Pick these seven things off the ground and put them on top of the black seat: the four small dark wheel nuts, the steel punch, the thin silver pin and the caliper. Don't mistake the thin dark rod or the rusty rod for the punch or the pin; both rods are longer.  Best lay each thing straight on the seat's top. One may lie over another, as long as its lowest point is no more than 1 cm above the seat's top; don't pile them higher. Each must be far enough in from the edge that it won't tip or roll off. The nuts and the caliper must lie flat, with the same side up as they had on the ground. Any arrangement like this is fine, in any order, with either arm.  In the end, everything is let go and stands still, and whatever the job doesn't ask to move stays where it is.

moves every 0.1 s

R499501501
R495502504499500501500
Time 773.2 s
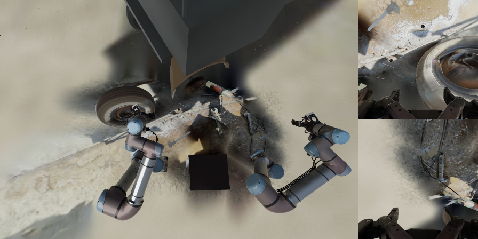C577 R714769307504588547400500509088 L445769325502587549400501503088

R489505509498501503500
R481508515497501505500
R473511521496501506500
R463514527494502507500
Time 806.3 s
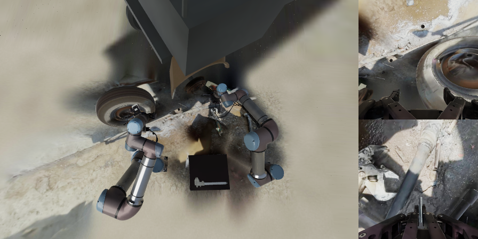C577 R589867380501600499442501581008 L445769325502587549400501503088

R498496500
R499497500
hold
hold
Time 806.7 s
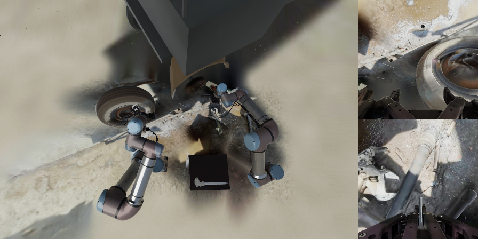C577 R589866380500600500442501581008 L445769325502587549400501503088

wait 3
R491495490
R468477463500498500492
R436452419500496500492
R441456423500496500492
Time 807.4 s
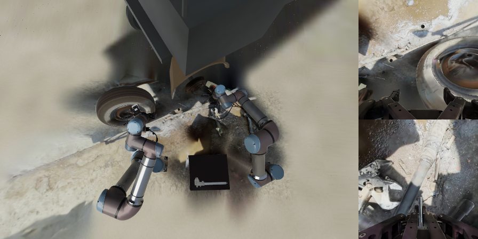C577 R584862376500600500441500581008 L445769325502587549400501503088

R420435379500494500492
R439449402500495500492
R426430354500493500492
R445445383500495500492
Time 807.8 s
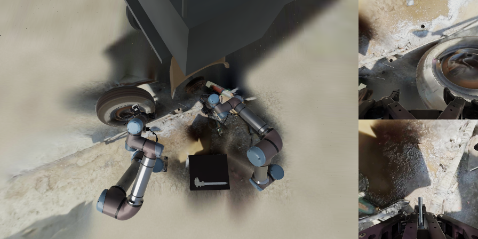C577 R564846346500600500437500577008 L445769325502587549400501503088

R461459410500496500492
R458444368500494500492
R470457394500495500492
R468437337500493500492
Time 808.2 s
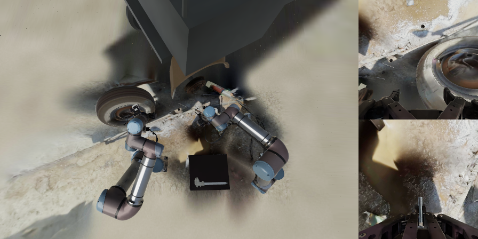C577 R553833319500600500433500574008 L445769325502587549400501503088

R478451369500494500492
R486464399499496500492
R495455366499494500492
R499466396499496500492
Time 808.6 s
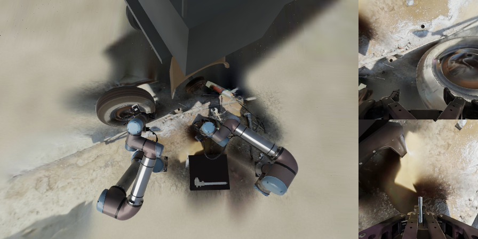C577 R548822288500600500430500571008 L445769325502587549400501503088

R509454355500494500492
R511465387500495500492
R522461368500494499492
R520472403500495499492
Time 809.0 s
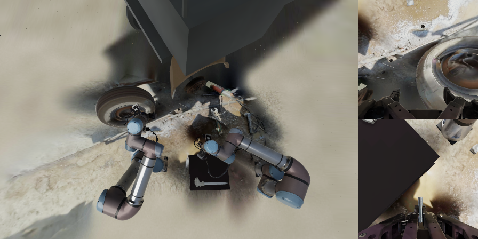C577 R549812258500600500426500568008 L445769325502587549400501503088

R526473400500495499492
R525478419500496500492
R520485441
R514491462
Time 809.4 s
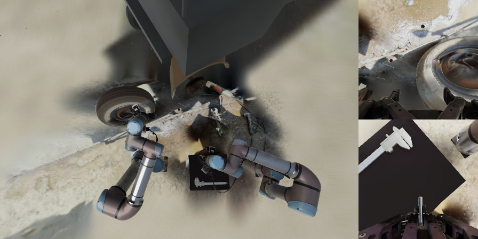C577 R555806238500600500424500565008 L445769325502587549400501503088

R508496480
R504499490
R502501495
R501501498
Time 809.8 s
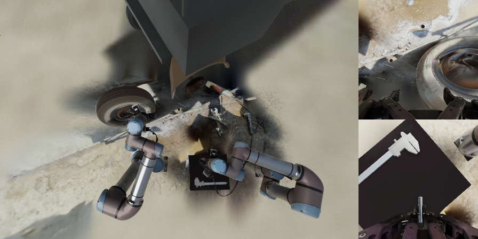C577 R556805234500600500424499565008 L445769325502587549400501503088

hold
hold
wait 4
R500507501
R500512501
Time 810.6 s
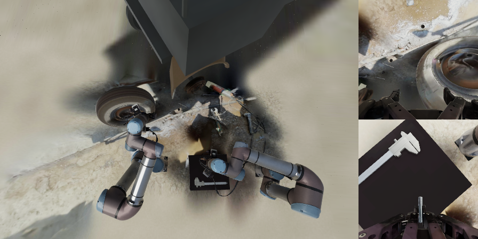C577 R556806234500600500424500565008 L445769325502587549400501503088

R500517500
R500520500
R500520500
R500519500
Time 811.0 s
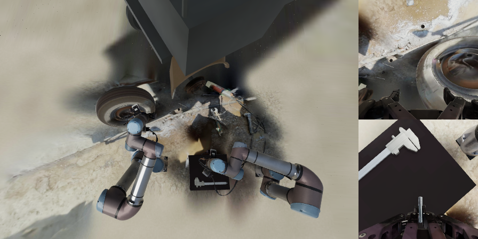C577 R556810234500600500424500565008 L445769325502587549400501503088

R500517499
R500516499
R500515499
R500513499
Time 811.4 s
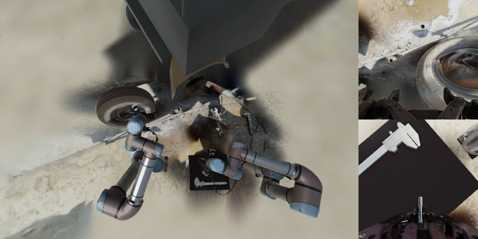C577 R556814234500600500424500565008 L445769325502587549400501503088

R500510499
R500507499
R500505499
R500503499500500500516
